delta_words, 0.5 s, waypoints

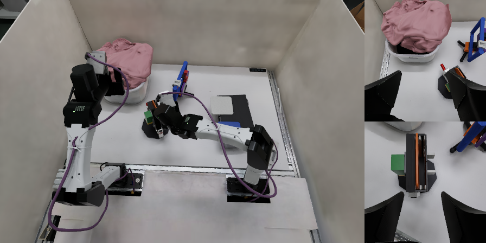R -65 789 460, -37 55 75, 91 3 42, 67. L -267 598 508, 2 35 94, 100 1 -2, 85. Camera 988, 2 87 48, 100 -2 0

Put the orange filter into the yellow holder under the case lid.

R left 7 up 18 away 2 tipaway 2 ccw 1 tipleft 3 open 1 L right 0 close 1
